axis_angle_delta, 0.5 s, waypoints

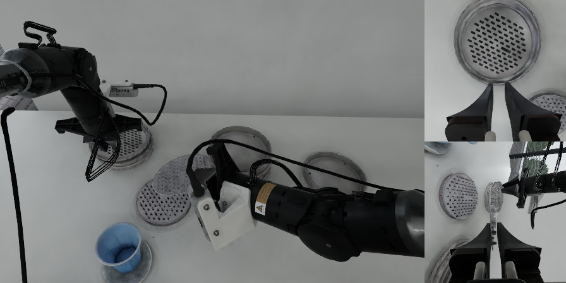R 289 56 135, 58 71 -40, 25 31 92, 10. L 413 262 84, 19 2 -98, 9 -100 -1, 16. Camera 23 48 496, 70 -3 -71, -1 -100 3

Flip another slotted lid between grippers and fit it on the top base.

right position: 6.6 -7.8 1.6; rotation: -0.18 0.19 -0.96 13.2; gripper: 0.0
left position: 4.3 5.4 0.1; rotation: 0.00 -0.99 0.11 2.7; gripper: 1.6
